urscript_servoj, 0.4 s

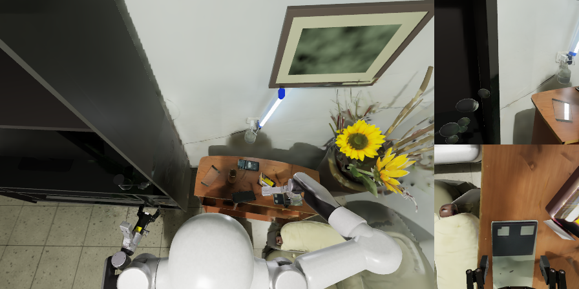R joints -71 108 40 -103 17 26 52, 338 -368 31, 0 0 -100, 100 -2 0, 69. L joints 66 16 -31 -127 -32 -8 -31, 259 321 143, 93 -28 -25, -28 -96 3, 69. Camera 79 -28 1223, 44 3 -90, 2 -100 -2
servoj([-1.2405, 1.8865, 0.7054, -1.7996, 0.2989, 0.4601, 0.9134]) # right
rq_move(0) # right
servoj([1.1595, 0.2877, -0.5451, -2.2120, -0.5595, -0.1369, -0.5328]) # left
rq_move(0) # left

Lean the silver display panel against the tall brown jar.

servoj([-1.2547, 1.8949, 0.7071, -1.7929, 0.3034, 0.4612, 0.9019]) # right
